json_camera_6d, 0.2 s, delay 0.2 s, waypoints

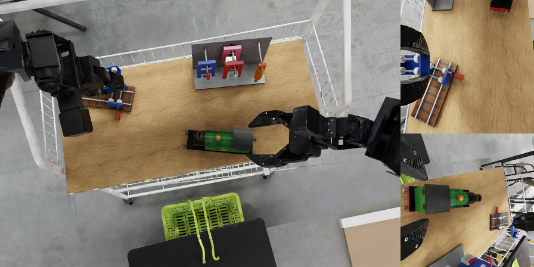R 112 17 877, -76 7 64, 10 -97 23, 66. L -206 -104 882, 22 7 97, -96 21 20, 38. Camera 979, 0 -23 -97
{"right": {"position": [0.112, 0.017, 0.877], "rotation": [-0.638, -0.237, -0.733, 0.099, -0.969, 0.227], "gripper": 0.066}, "left": {"position": [-0.206, -0.104, 0.882], "rotation": [0.188, 0.975, -0.116, -0.956, 0.208, 0.205], "gripper": 0.038}}

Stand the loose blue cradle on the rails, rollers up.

{"right": {"position": [0.112, 0.017, 0.877], "rotation": [-0.638, -0.239, -0.732, 0.098, -0.968, 0.230], "gripper": 0.067}, "left": {"position": [-0.246, -0.094, 0.900], "rotation": [-0.003, 1.000, -0.027, -0.995, 0.000, 0.100], "gripper": 0.000}}
